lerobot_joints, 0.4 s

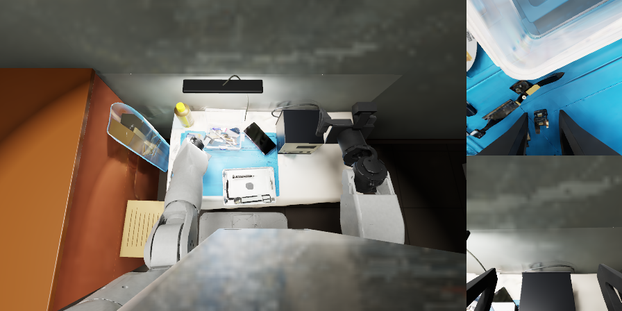R joints 31 -3 -2 126 -4 -27 1, 445 -234 482, 93 2 -37, 1 -100 -1, 89. L joints 6 -3 5 -46 -52 41 34, 416 214 11, -1 1 -100, -52 -86 0, 28. Torso joints -149. Base. Head 0 75. Camera 159 59 1072, 26 0 -97, 0 -100 0
{"right_j1.pos": 31.0, "right_j2.pos": -2.8, "right_j3.pos": -1.9, "right_j4.pos": 125.9, "right_j5.pos": -3.8, "right_j6.pos": -26.8, "right_j7.pos": 0.7, "right_grip.pos": 99, "left_j1.pos": 5.6, "left_j2.pos": -3.0, "left_j3.pos": 5.4, "left_j4.pos": -45.6, "left_j5.pos": -51.7, "left_j6.pos": 41.3, "left_j7.pos": 34.3, "left_grip.pos": 31, "t1.pos": -149.0, "forward.pos": 0.0, "left.pos": 0.0, "turn_left.pos": 0.0, "pan.pos": 0.0, "tilt.pos": 74.8}

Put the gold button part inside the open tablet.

{"right_j1.pos": 31.0, "right_j2.pos": -2.8, "right_j3.pos": -1.9, "right_j4.pos": 125.9, "right_j5.pos": -3.8, "right_j6.pos": -26.8, "right_j7.pos": 0.7, "right_grip.pos": 99, "left_j1.pos": 5.5, "left_j2.pos": -2.7, "left_j3.pos": 5.1, "left_j4.pos": -45.7, "left_j5.pos": -51.3, "left_j6.pos": 40.4, "left_j7.pos": 34.2, "left_grip.pos": 15, "t1.pos": -149.0, "forward.pos": -0.1, "left.pos": 0.1, "turn_left.pos": 0.0, "pan.pos": 0.0, "tilt.pos": 74.8}
